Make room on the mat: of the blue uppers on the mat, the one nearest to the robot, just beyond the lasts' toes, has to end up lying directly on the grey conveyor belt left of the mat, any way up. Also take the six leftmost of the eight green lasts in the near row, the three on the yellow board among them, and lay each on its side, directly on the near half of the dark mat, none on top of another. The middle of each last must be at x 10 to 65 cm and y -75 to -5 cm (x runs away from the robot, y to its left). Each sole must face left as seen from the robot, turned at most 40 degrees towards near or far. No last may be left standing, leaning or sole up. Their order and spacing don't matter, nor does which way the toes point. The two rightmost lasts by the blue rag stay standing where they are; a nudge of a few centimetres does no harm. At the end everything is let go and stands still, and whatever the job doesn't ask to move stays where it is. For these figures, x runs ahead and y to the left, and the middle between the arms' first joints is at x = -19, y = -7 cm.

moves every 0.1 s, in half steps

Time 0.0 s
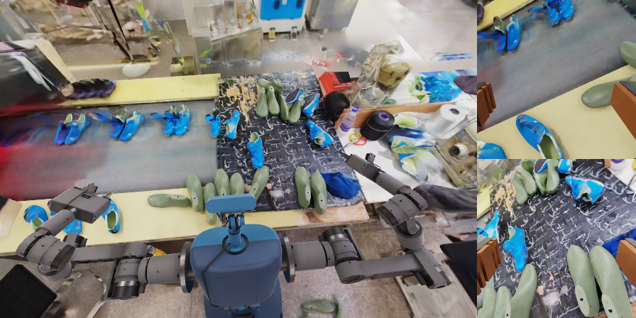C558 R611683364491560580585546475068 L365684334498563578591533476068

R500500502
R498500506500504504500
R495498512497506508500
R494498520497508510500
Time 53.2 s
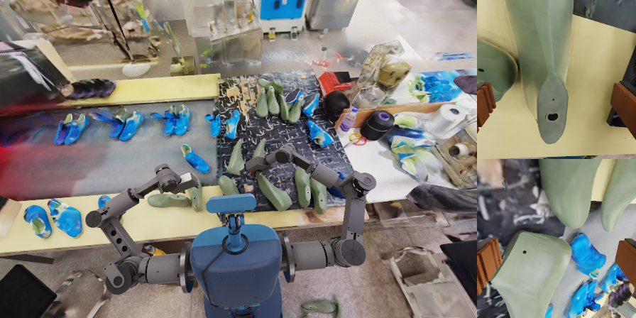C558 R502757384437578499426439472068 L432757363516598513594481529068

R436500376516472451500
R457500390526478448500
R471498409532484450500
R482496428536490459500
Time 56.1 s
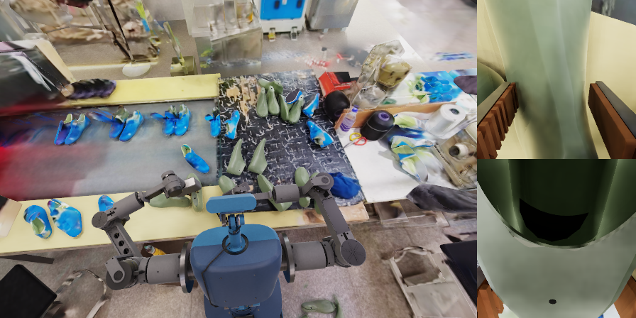C558 R488770361487594531413505450042 L432773365516598514594481528041

R500500500500500500460 L502500500500500500460
R500500500500500500460 L502500500500500500460
R500500500500500500460 L500500500500500500460
R500474500 L500474500
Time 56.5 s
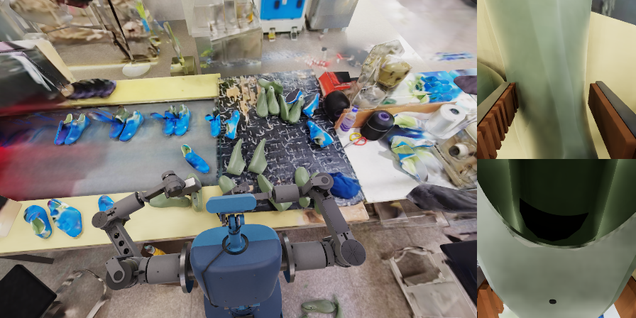C558 R488770361487594531413505450042 L432772365516598514594481528041

R500450500 L502450500
R530430506 L530444523500484502490
R557418511 L559442543500468506490
R567412514 L568442546500470506490
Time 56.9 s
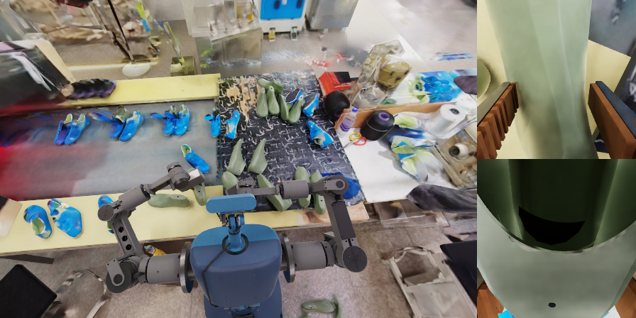C558 R496755362488594530414505450042 L440760371511598515589484543041

R567412514 L568444546502476504490
R567412514 L568444548502488502490
R567412514 L568444546
R538450507 L540468525
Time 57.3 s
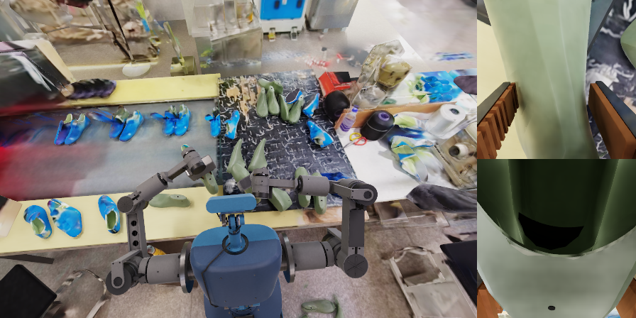C558 R509738364488594531413505450042 L454749380509598516585484550041

R508486503 L514494503
hold
hold
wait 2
R498502502498500502490
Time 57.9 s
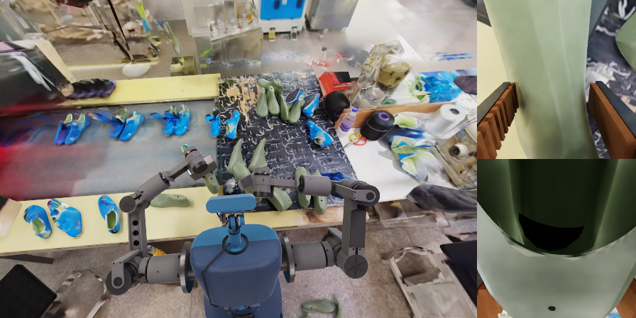C558 R509737364487594531413505450042 L455749380508598516585485550041

R496508502489498509490
R492514503477496516490
R487516511468498525490
R482514519461498535490
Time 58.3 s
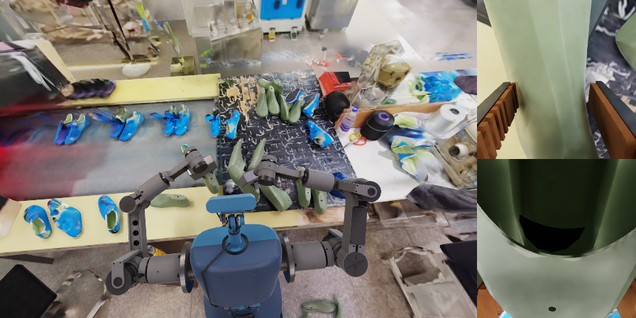C558 R507740365472595512416482449042 L455749380508598516585485550041

R483508533460500543490
R488502551462506551490
R498498574465512557490
R514496599473520562490
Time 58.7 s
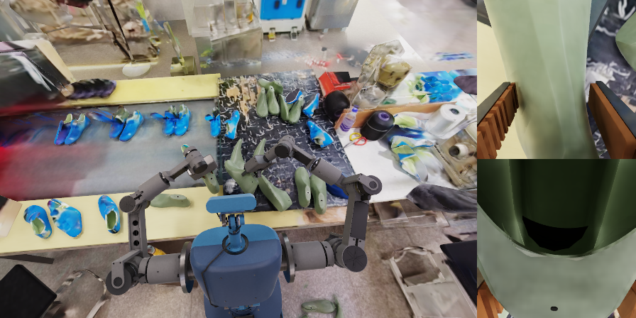C558 R505740379436577491431438463042 L455749380508598516585485550041

R538498624481528561490
R568506642487536557490
R596516648494544550490
R620528646499548540490
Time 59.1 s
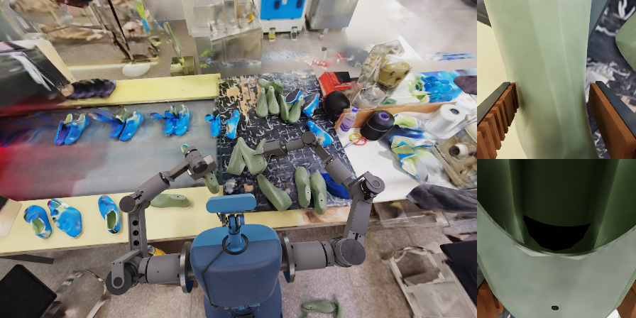C558 R521742410411545510454413483042 L455749380508598516585485550041

R635538636503548532490
R637544614504546522490
R625542587503538514490
R601534561503528508490
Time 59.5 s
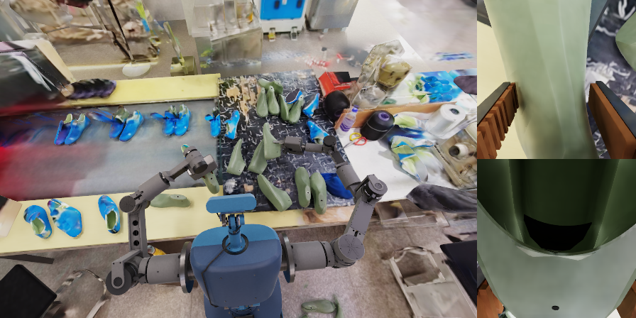C558 R550751433413531539464407493042 L455749380508598516585485550041

R559520533502518504490
R521506512500506502490
hold
hold
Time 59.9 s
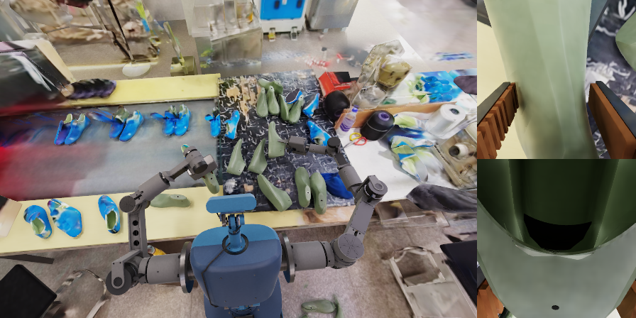C558 R555753436415530543464407494042 L455749380508598516585485550041

hold
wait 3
L521508492
L573528470
L627550442
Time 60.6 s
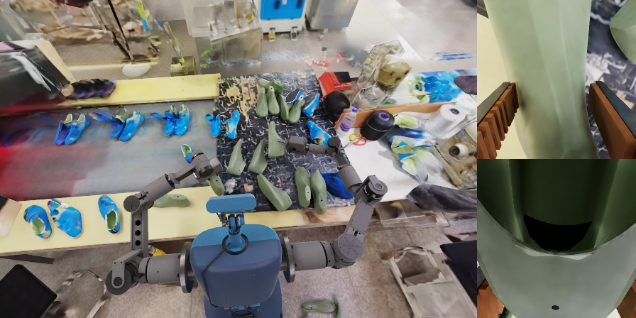C558 R555752436415530543465407494042 L465753376508598517585484551041

L649562418
L634558411
L586538435
L532516473
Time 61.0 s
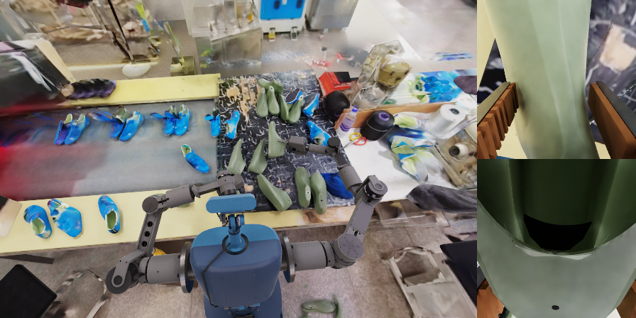C558 R555752436415530543465407494042 L488763361508598517585484550041

L506502497
L500500500
hold
hold
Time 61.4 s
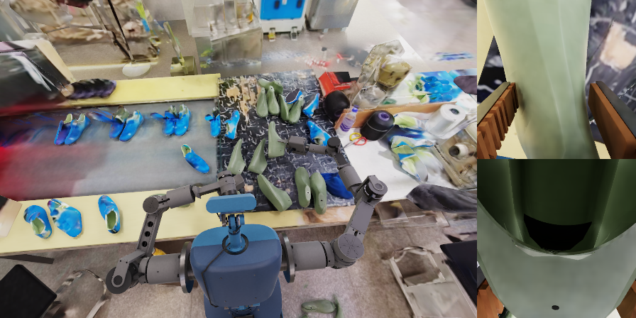C558 R555752436415530543465407494042 L489763361508598517585485550041

hold
hold
R500510500 L500504500498498500490
R500522500 L500506500
R498526500 L500506500
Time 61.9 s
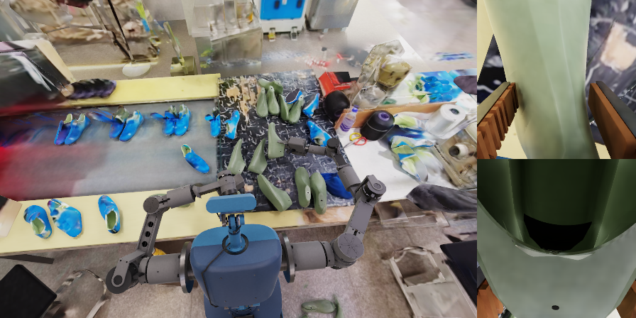C558 R555755436415530543464407494042 L489764361508598516585485551041

R498526500 L500508500
R500526498 L500508500
R500526498 L500508500
R500526500500502500490 L500508500
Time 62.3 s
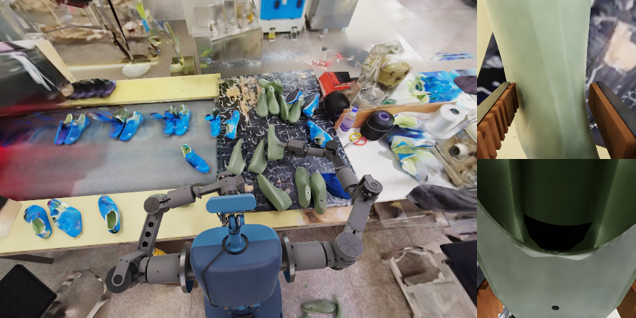C558 R555761436415530544464407494042 L489765361508598516585485550041

R498526500 L500506500
R500526500 L500506500
R500526500 L500508500
R500526500 L500508500
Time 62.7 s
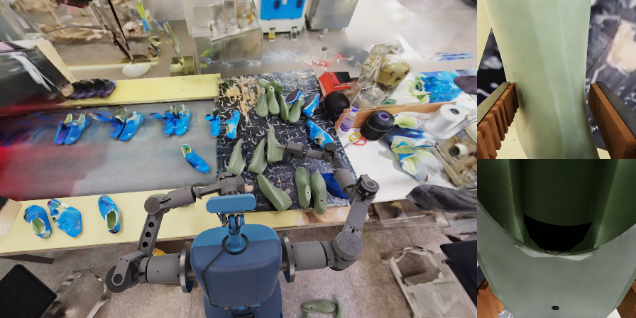C558 R555766436416530545464407494042 L489767361508598516585485550041

R498526500 L500508500
R498526500 L500508500
R498526498 L500506500
R500514498500500502526 L500504500498500500528
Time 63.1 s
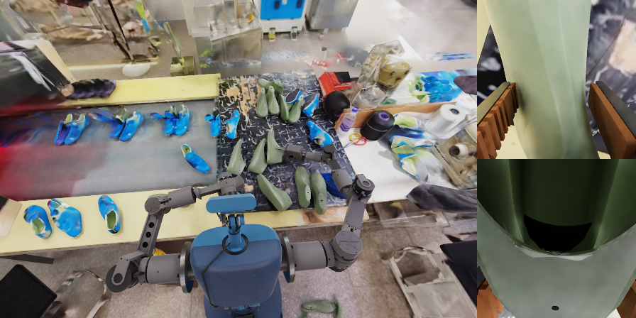C558 R555771436415529545465407494047 L489768361508598516585485551046

R500504500500500502526 L500502500498500500528
R500502500500500500516 L500500498500500500518
hold
hold
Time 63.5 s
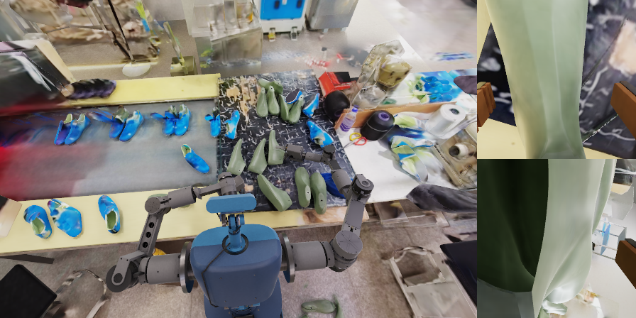C558 R555772436415529545465406494068 L489768361508598516585485551068

hold
R501504506493500485500 L498490498
R503508510486500471500 L498478496
R505508512485498467500 L498474496
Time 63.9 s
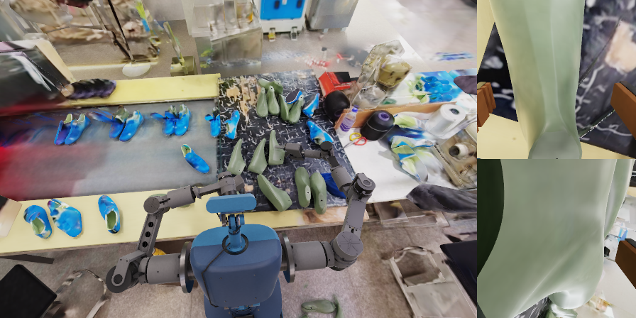C558 R555773437420543542453412501068 L488765361508598516585485551068

R505508512485498467500 L498476496
R512504505494498479500 L498476496
R518500497 L498474496
R524500496 L496474498
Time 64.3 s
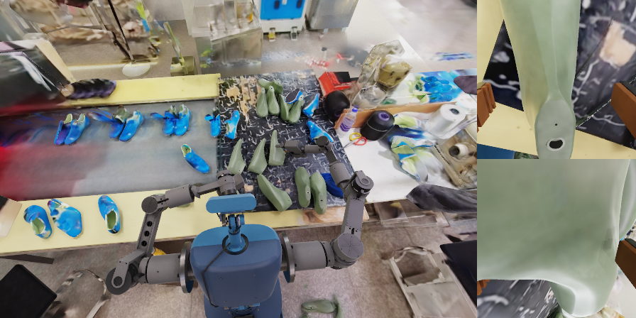C558 R558773438426554539443418505068 L488760360508598516585485550068

R526500496 L496476498
R535476485 L458462499
R546450476 L420446499
R497442484 L407442502
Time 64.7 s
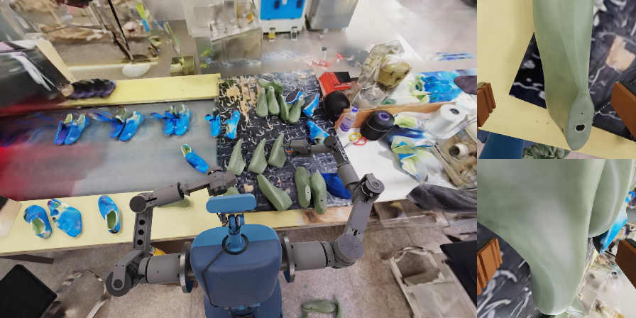C558 R564767434426554539443418505068 L477751360508598516585485550068

R440442493 L407442502
R420442493 L409442503
R420444493 L409442503
R456468496 L448466502
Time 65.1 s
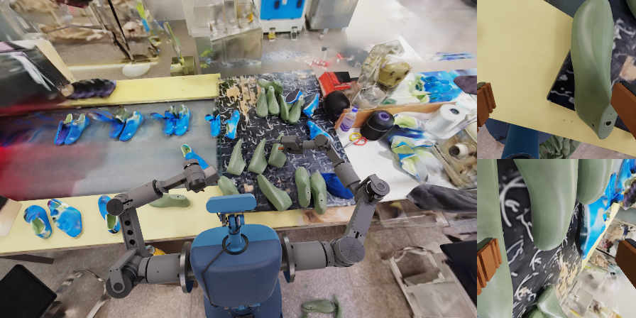C558 R549755433425554538443418505068 L458739360508598516585485551068

R490492499 L488492501
hold
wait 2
L492502501500496500500
L467508505500484500500
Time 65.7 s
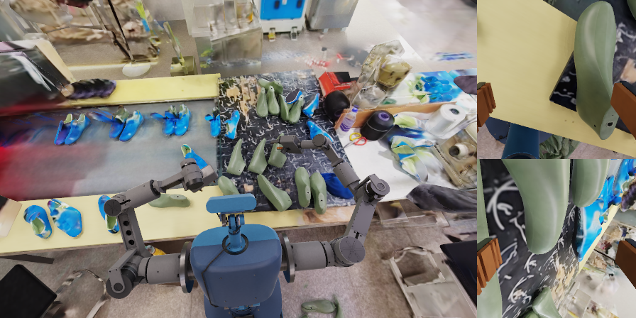C558 R547754432425554538443418504068 L456739360508598516583485554068

L435514511498468500500
L409522511498458498500
L391532507498450498500
L379538502498442500500
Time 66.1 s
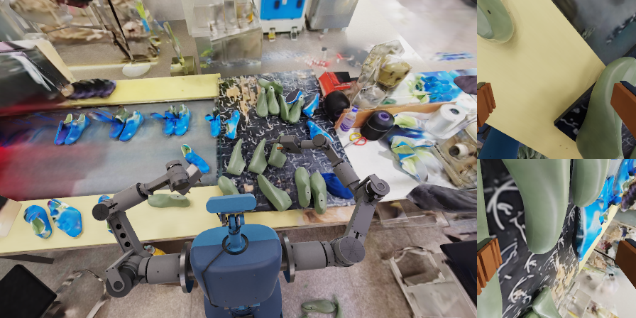C558 R547754432425554538443418504068 L435745362503599517559485579068

L376542494498440502500
L381544484498442502500
L394542477500446500500
L412536477500454500500
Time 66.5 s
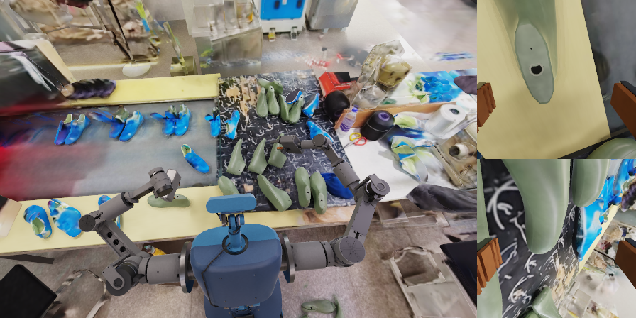C558 R547754433425554538443418504068 L411754358495599515520486597068

L434528478500464502500
L461516487500480502500
L484506495500494500500
hold
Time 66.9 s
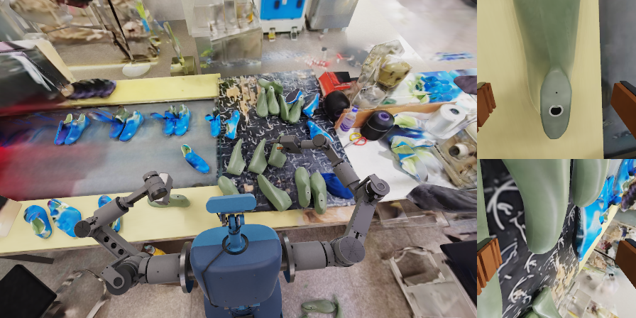C558 R547754433425554538443418504068 L404757356492599514508486599068

hold
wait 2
R479498488498496498500
R424492454495482494500
R363486408491466483500
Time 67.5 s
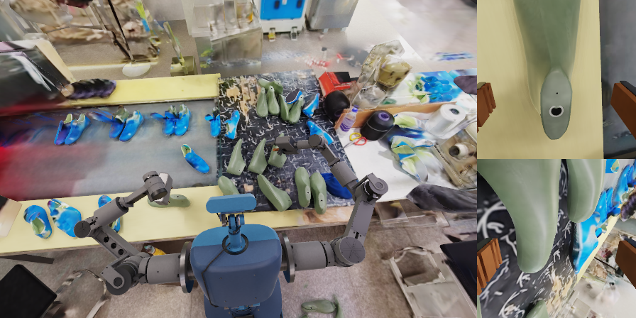C558 R537754426425559530439421502068 L404757356492599514508486599068

R331486364492454471500
R326492329497448460500
R347502311502450448500
R381508312513454439500
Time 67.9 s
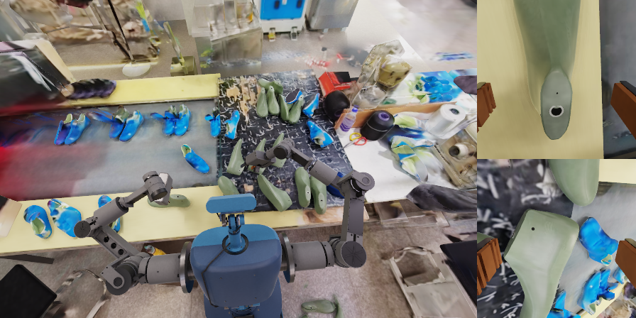C558 R503753389443582504419445478068 L404757355492599514508486599068

R418512329525462438500
R450512355537470441500
R473508387542476449500
R485502416541482461500
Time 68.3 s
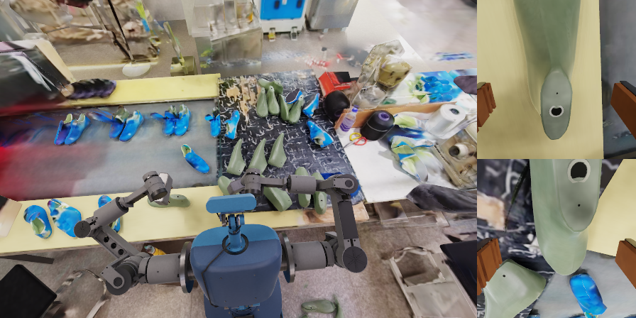C558 R493755359479596520412490453068 L404757355492599514508486599068

R491500443534488475500
R495498469521492486500
R499498490506496495500
hold
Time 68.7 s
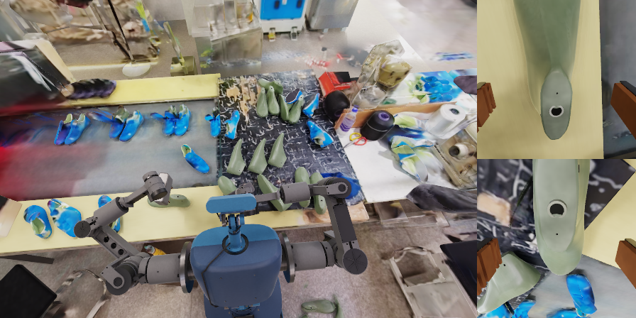C558 R492755353486594531414505448068 L404757355492599514508486599068

hold
hold
hold
R498510506500502500490 L500510502500500500490
R495518510500502500490 L498518502500498500490
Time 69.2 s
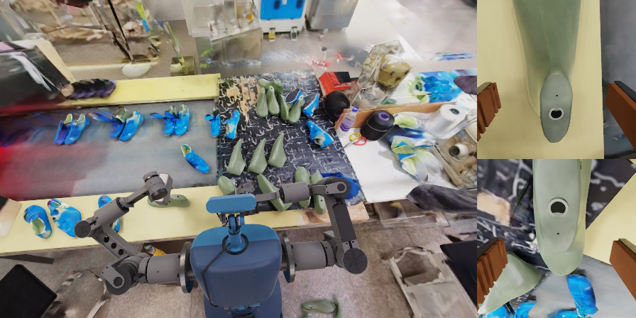C558 R492756354487594532414505449060 L404758356492599514507486599061

R493520509 L496520500
R495522510500502500500 L496522502
R495522510 L496522502
R495520510 L496520502
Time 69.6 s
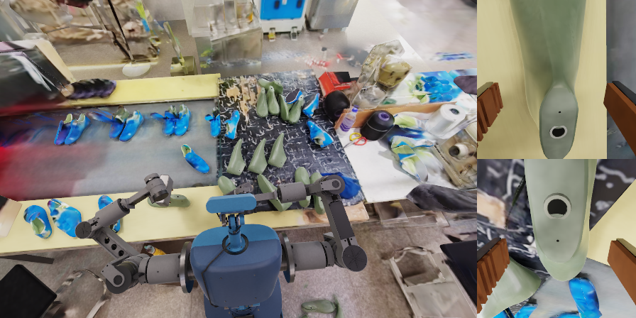C558 R491761357487594532414505450058 L403763356492599514507486599060

R495520510 L498520504
R495522512 L498522504
R495522512 L496522504
R493522509 L496520504
